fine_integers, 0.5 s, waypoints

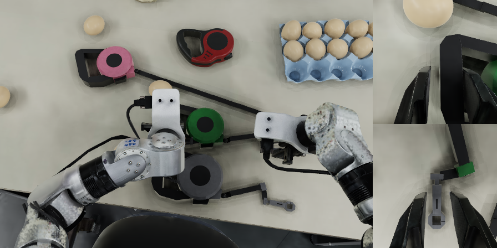R 308 -154 14, 0 31 -95, 100 -5 -1, 24. L 335 66 18, 64 11 -76, 15 -99 -2, 29. Camera 92 -5 685, 34 5 -94, 15 -99 0
30767,-15402,1428,-20985,-20015,-3187,2379,33498,6603,1799,-28745,-2050,-10683,2927

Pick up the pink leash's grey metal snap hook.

30827,-15417,3255,-20974,-20023,-3183,2510,33844,6546,4814,-28641,-2214,-10990,2955
